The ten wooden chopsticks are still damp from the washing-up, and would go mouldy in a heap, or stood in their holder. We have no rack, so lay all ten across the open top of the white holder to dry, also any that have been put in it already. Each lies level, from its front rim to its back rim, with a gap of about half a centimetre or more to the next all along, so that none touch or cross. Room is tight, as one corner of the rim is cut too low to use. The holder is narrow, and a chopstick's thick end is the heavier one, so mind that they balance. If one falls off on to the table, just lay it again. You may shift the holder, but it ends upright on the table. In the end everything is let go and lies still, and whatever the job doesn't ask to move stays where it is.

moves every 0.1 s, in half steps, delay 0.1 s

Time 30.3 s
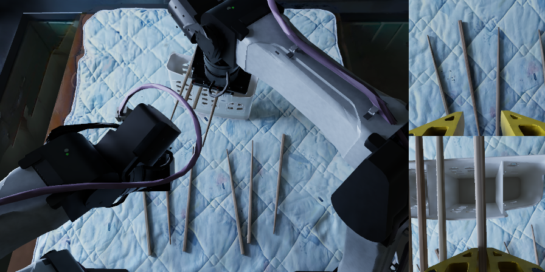C564 R506631346501593536597509476005 L476642301513591540599485501027

R488514556498504499496 L516618520505478496500
R498510544498504499496 L521600523497486505500
R503508525498502499509 L523576524492492512500
R502506515 L515568517489496517500
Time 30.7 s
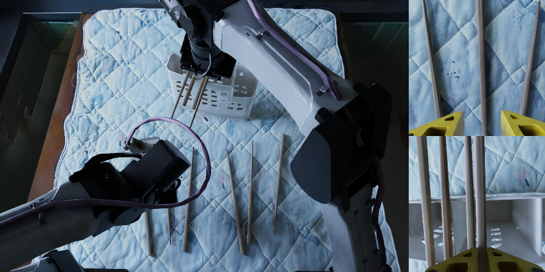C564 R502635355503594534596507473005 L476662300506592537599489512027

R501502510500500500500 L508554510490500515500
R500500512 L508540510491500513500
R500500512 L508526510494500510500
R500498512 L507522507495500508500
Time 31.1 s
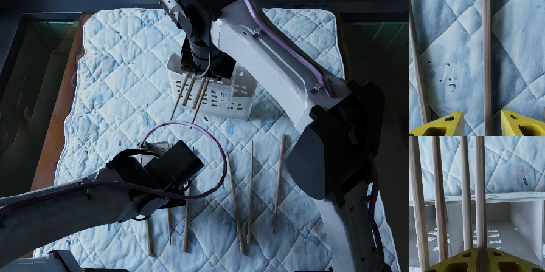C564 R503637355504595532596505473005 L476671300498595531599497513027

R500496512 L504518505497500508500
R500496512 L501514503498502506500
R500496512 L501510503
R500496512 L501508503
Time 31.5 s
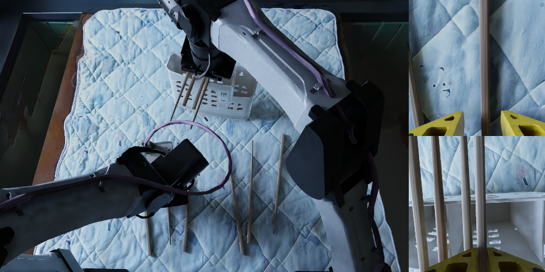C564 R503637355504595532596505473005 L477673301497596529599499513027

R498496511 L501508503
R498496511 L499508502
R497496508 L500508500
R497498505
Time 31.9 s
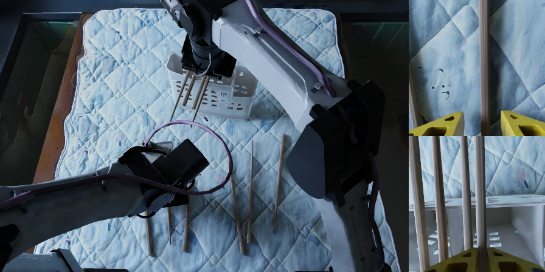C564 R503636356504594533596506473005 L477673301496596529599500513027

R498498503
hold
hold
hold
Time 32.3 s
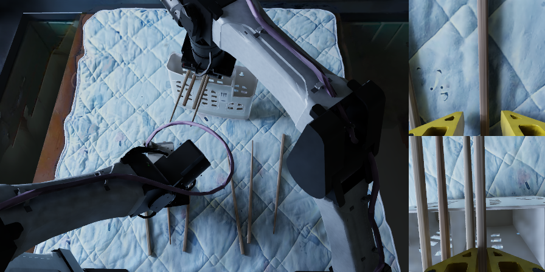C564 R503636356503594534596507473005 L477674301495595529599501513027

hold
R502498501498502499500
hold
R504498500
R509502497
R509502497
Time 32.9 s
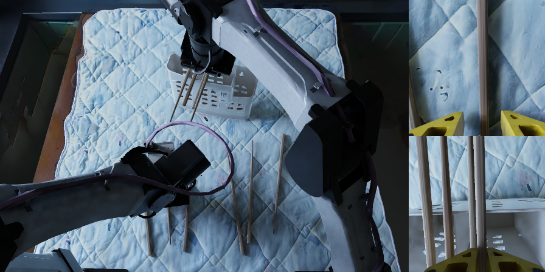C564 R502636357503594534596507473005 L477674301495595529599501513027

R507502497
R505502496
R503502495
R503502495
R502502497
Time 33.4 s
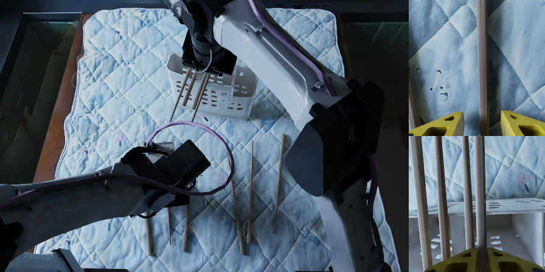C564 R503636357503594534596507472005 L477674301495595529599501513027

hold
hold
hold
hold
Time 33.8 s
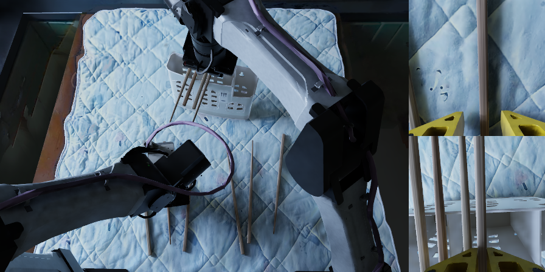C564 R503636357504594533596506472005 L477674301495595529599501513027

hold
R500500500
R503500499
R504502498
R505502496
R504502498
R503498499
R502494501
R502494501
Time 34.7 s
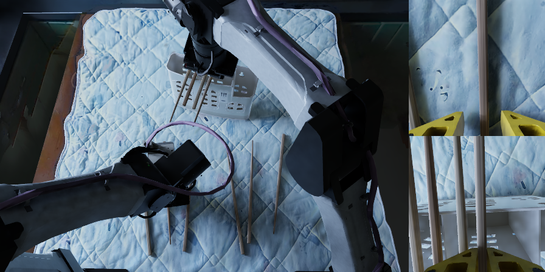C564 R504637356505595532596505472005 L477674301495595529599501513027

R501492498
R501488498
R501488498
R501488498
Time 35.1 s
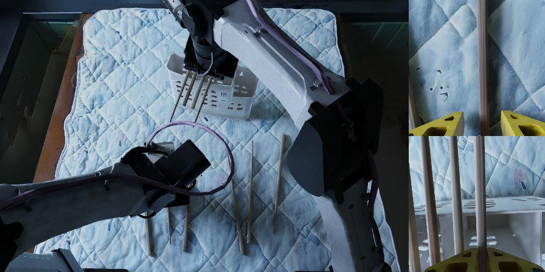C564 R504638356505595532596505472005 L477674301495595529599501513027

R501488498
R500488500
R500492500
hold
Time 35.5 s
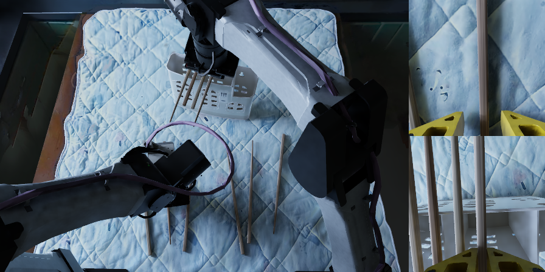C564 R504637356504594533596506472005 L477674301495595529599501513027

hold
hold
R500498500502498501514 L500500500500498500473
R500498500502498501506 L500500500500500500473
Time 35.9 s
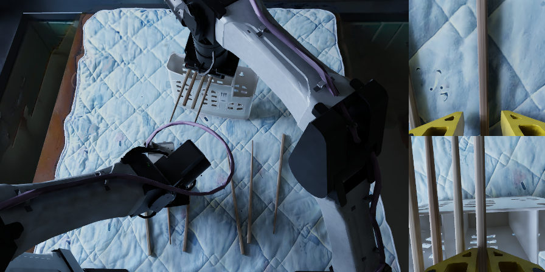C564 R504637356504594533596506472008 L477674301495595529599501513019

L500500500500500500489
hold
R499504502
R500506500
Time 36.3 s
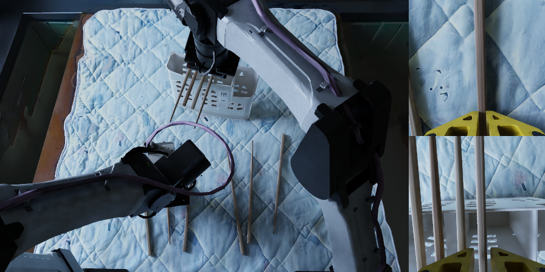C564 R504636356503594534596507473012 L477674301495595529599501512005

R500506500
R501504498
R500498500
R500494500 L498484499503498495496
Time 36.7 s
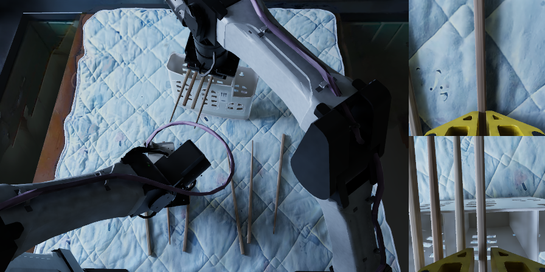C564 R504637356503594534596506473012 L477674301495595529599501512005

R500490500 L498466499509498489496
R500480500503500502500 L495428492511500486496
R500470500507500504500 L491398485512502484496
R505456484507500507504 L483368475507508493496
R511444469511500509500 L480346473500512500496
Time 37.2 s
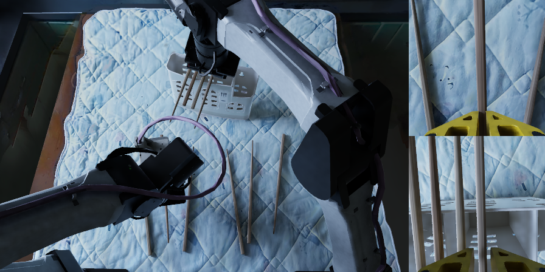C564 R504635356502594534596507473012 L477663301502593536599493512005

R526450426509500508507 L480334483496518507496
R532460395509498508505 L475338484492524512496
R538478367511494509507 L480366520490530515496
R531486359514490511500 L485390557492532516496
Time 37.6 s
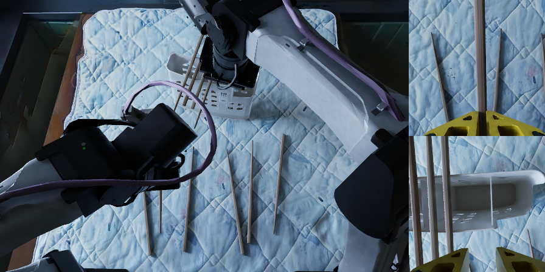C564 R512629343500593537596510474020 L478634302508591540599490503005

R529500359516488512507 L499436602492534516496
R530508365516490512500 L513470625491538513496
R531526370516490512500 L525496639494540510496
R533540371514490511500 L533506649497540505496
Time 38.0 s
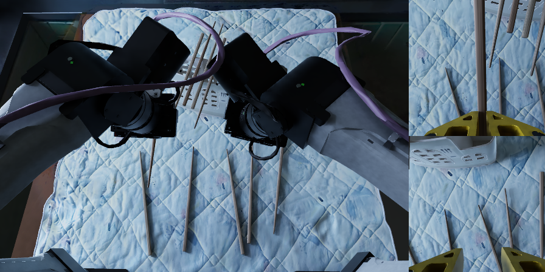C564 R520629316492591541597516484028 L478623320505593536600498493005

R526580400514492511500 L538518645500536500496
R518610428516494512500 L538524645501532498496
R503634469512498508500 L532528620500524496496
R491636496513498506500 L529528599500516496496
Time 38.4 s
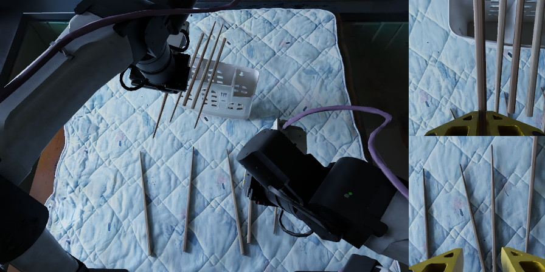C564 R527644296484589544598521493028 L482628344505595532598502480005

R478610516506502499500 L519522567499510494496
R472592522499502490500 L515516550498508496496
R470568524494502484500 L509510530498504496509
R479558518491502480500 L505510515
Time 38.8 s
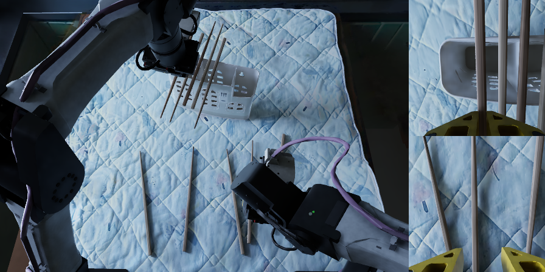C564 R528664294490591540599514493028 L485634355505595530597502475005

R485544512493502481500 L500510504495502497500
R484530514494502484500 L500508504
R484518514498502489500 L501510503
R487512513499502490500 L500508504
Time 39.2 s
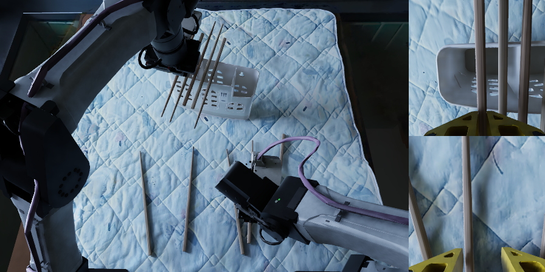C564 R527673295499594533600504492028 L485635355505596529597503475005

R492508509501502491500 L500504504
R493506507502502494500 L500504504
R493502507 L500504504
R494502506 L500504504
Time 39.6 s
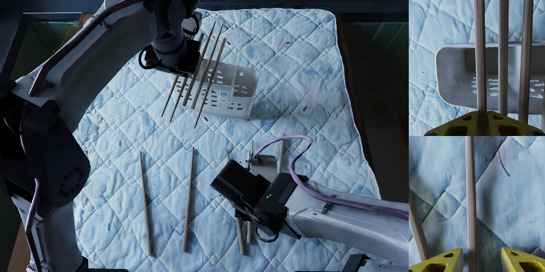C564 R526674295501595532600502492028 L485635355505596529597503474005

R494502506 L500504504
R495502504502502494500 L502504504
R497502505502502494500 L503502502
R497502505 L503502502
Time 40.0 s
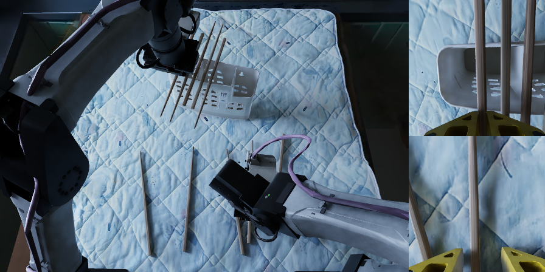C564 R526674296501595532600501492028 L485635355507596528597501474005

L502502504
hold
hold
hold
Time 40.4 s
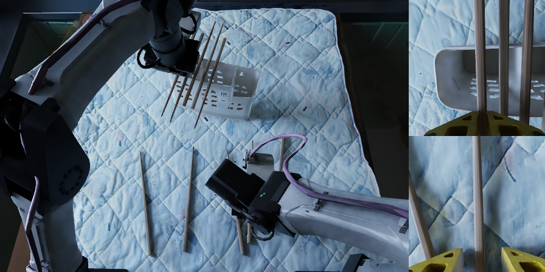C564 R525674296503594533600500491028 L485636356507596528597500474005

hold
hold
R502502497
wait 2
R502502497498498499472 L500498500500500500514
R502502497498498499472 L500498500500500500506
R504502498498498499489
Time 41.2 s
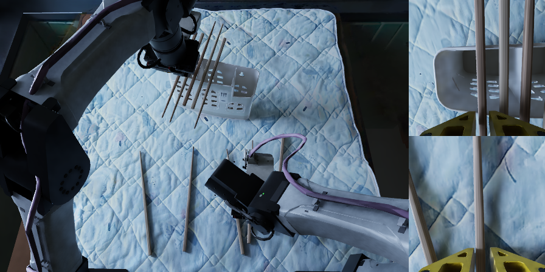C564 R525674297503594534600500491008 L485636356507596528597500474012

R502502497
R502502497
R502502497
R502502497
R502502497 L500498500
R502502497 L498496499
R502486497503500507496 L498494499501500498500
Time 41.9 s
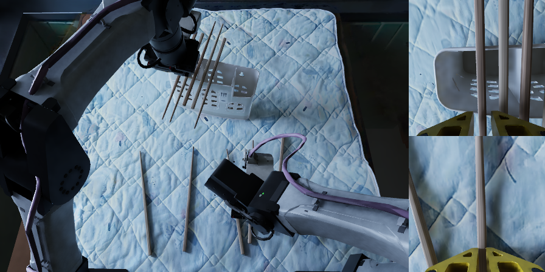C564 R525674297503594533600500492005 L486636356507596528597500474012

R501472498509500513496 L498490499
R501436498511500516496 L498482499504500498500
R495402504513502520496 L498472499507500497500
R492366509509504513496 L495456482509500497504
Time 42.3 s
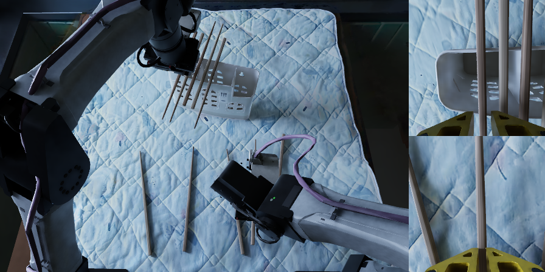C564 R526670295499593536600504492005 L485635356507596528597500474012

R490342512505508508496 L491438466513500494500
R488332526500512500496 L480434416514498493507
R499336528496514495496 L473434371514496490505
R499368561494518491496 L470450339511492486507
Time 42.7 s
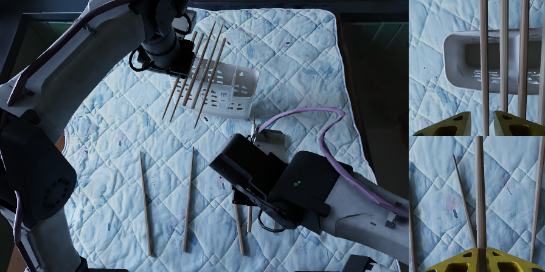C564 R522645299493591540599511491005 L483631349508595530597500474018

R495398589494520491496 L478464331512488481505
R485440619494518491496 L485484331510482480508
R472462632497514493496 L488496333509478479506
R462480644498512496496 L502520342506474480500
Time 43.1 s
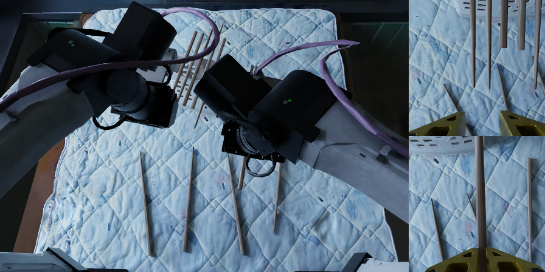C564 R519629315502593538598507480005 L478626320514593533597494476026

R456488650501510498496 L511542350503472481500
R458496647500508500496 L528588390505470482500
R462504637500506500496 L541624429505466482500
R469508611 L548644474508466484500
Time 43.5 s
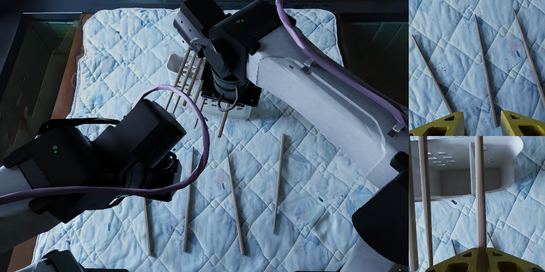C564 R512630339507593536596503473005 L482635295519592533597487480027

R477512588498500499496 L556642502512468481500
R487512558497500498496 L551616521511474490500
R491508544497500498496 L546596525507480500500
R498508525497500498509 L534570524503486507500
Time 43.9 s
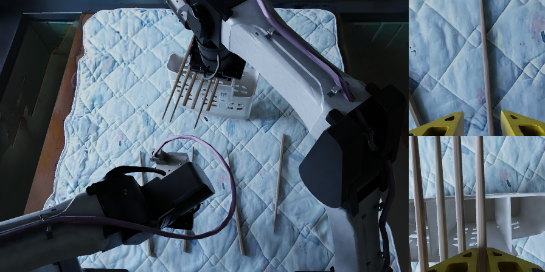C564 R507634353508594534596502473005 L486660290513594532599489491027

R502508515 L518558516500492512500
R503506509 L507540512500494512500
R502504511500502500500 L505528510502496511500
R502504511 L503516509503496509500
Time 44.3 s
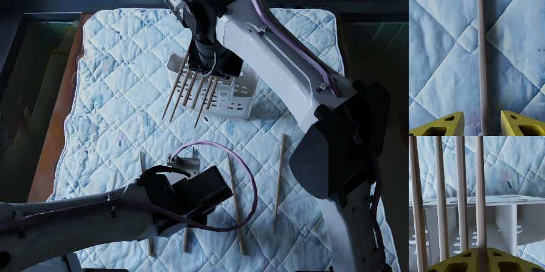C564 R507635354509594532596499473005 L489671292505596528600497494027

R501506513 L500512507503496507500
R500502514 L498506503504496505500
R500496514 L496504502504496505500
R499494516 L496500502505496503500
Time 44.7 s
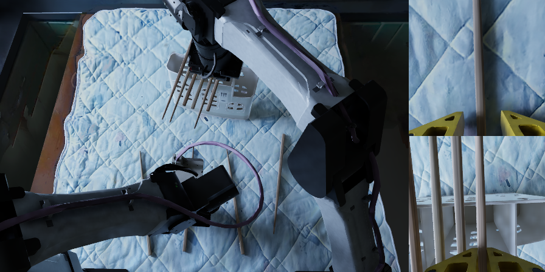C564 R508637354511595530596498473005 L490674292502596527600500494027

R500494514 L496498502505498503500
R500496514 L494498501505498503500
R499498509 L494498501505498503500
R497498508 L494498501505498503500
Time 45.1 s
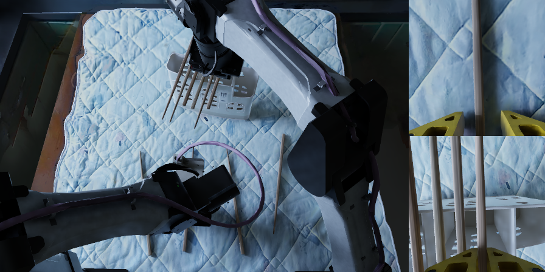C564 R508636355510595531596498473005 L490674292501596527600500495027

R497498505 L494498501
R496498502 L494498501
L494498501
L496500500
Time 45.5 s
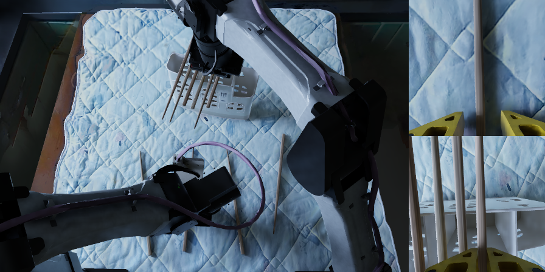C564 R508636356510594531596499473005 L490674293501596529600501495027

L497500498
L497500498
L497500498
hold
R500500500500500500514 L498500499500500500473
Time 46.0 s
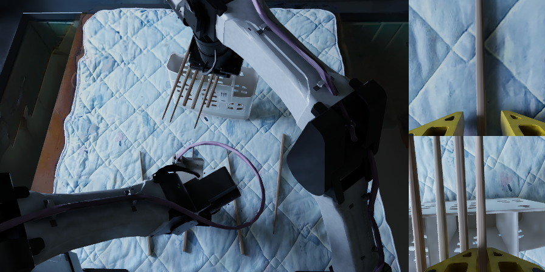C564 R508636356510594532596499473005 L490674293500596530600501496027

R500500500500500500506 L498500499500500500473
L498500499500500500489
hold
hold
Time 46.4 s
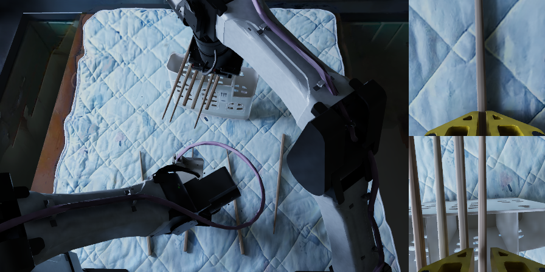C564 R508636356510594532596499473012 L490674293500596530600501496005

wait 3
R501498498
R501494498 L499484494503500495496
R500490500502500501500 L499468490506500487496
R500480500505500503500 L497432479508500484496
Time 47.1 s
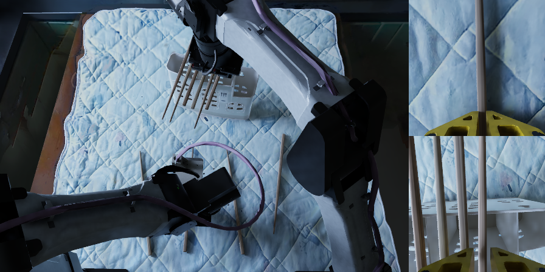C564 R507636356510594532596499473012 L490673293502595530600500495005

R501472498507500504500 L493406470507500485496
R512458484507500507505 L481380455504502493496
R525442468511500509505 L471360446
R558438428513498509508 L460344455498502506496
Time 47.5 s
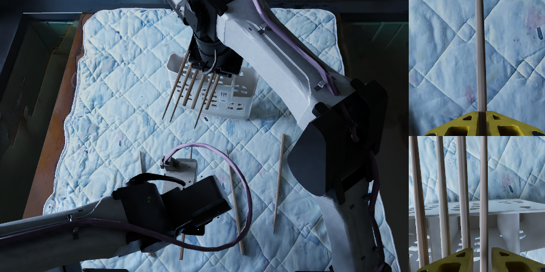C564 R508635355509594532596500473014 L489657287511593534599491493005

R583436401517496511505 L444342464497504512496
R603452381519494512507 L432354502498504518496
R604466382522492514505 L429364533499508521496
R602498385522490514506 L438402586499512521496
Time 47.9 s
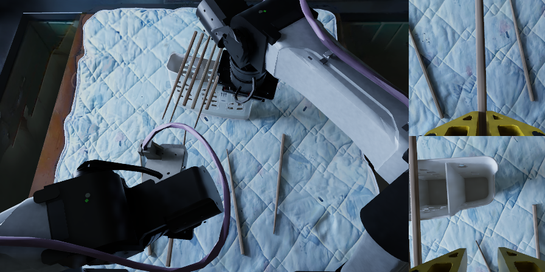C564 R522629337507593536596503473023 L486630284515592536599488491005

R597522386521488511500 L453436622497518519496
R577566409521486511500 L480484642495526518496
R559600431523486512500 L508506650494534513496
R529632466519486512500 L531512660497536505496
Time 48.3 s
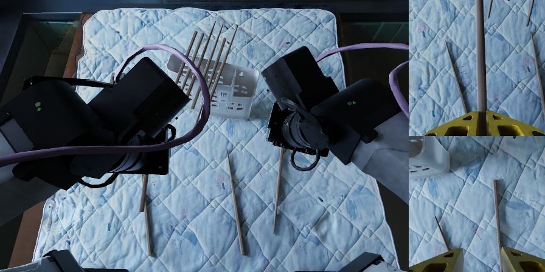C564 R540636316501590543597509477028 L476620304505593536600497494005

R506642494519486512500 L542506672502536497496
R486620517508490505500 L548506678506532494496
R480598528500492500500 L546510679507528493496
R479570532493494496500 L541520673506524494496
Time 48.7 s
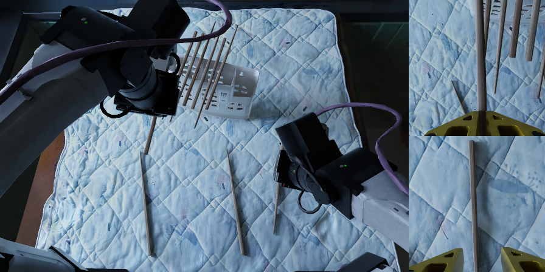C564 R545661309500591541598508481028 L479624330504595532599501484005

R486560522489496495500 L533532666503520495496
R491544511489496495500 L522536636500516496496
R492532509491498496500 L517538611499514494496
R492516512495498497500 L511532576496512495496
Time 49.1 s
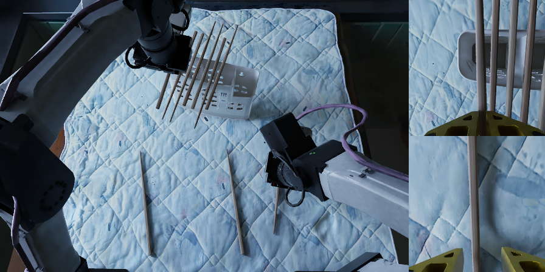C564 R544672311504595532598502482028 L482629354505595532598502479005

R492510512 L508524558496510495496
R495504508500498500500 L507522533495508497509
R497502505 L507524519495506497500
R498502503 L505522510493504496500
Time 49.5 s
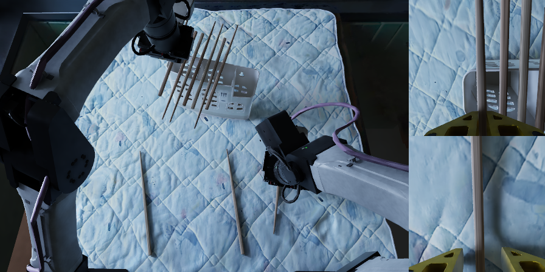C564 R543674312505595530598500482028 L482632362505595531597503476005

L507522512493504496500
L507522512495504497500
L506520513496504495500
L506514513498504496500
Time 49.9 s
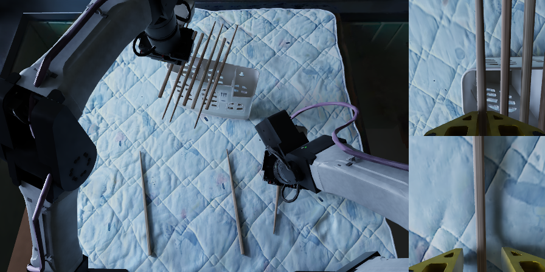C564 R543674313505595530598500482028 L482634361504596529597503476005

L506514513499504494500
L506514513499504494500
L506514513499504494500
L506514513
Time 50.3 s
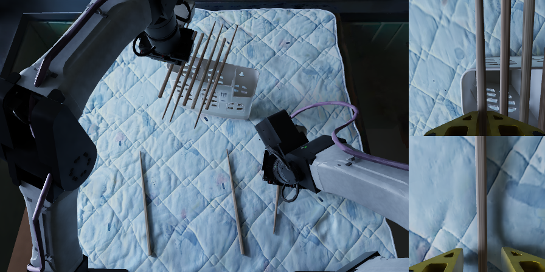C564 R543674313505595530599500483028 L482634361505596529597502475005

L504510512
L505502510
L506494506
L504492505
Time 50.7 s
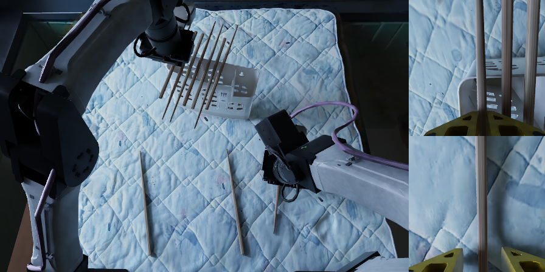C564 R543674313505595530599500483028 L483637362506596527597501474005

L501494503
L501496503
hold
hold
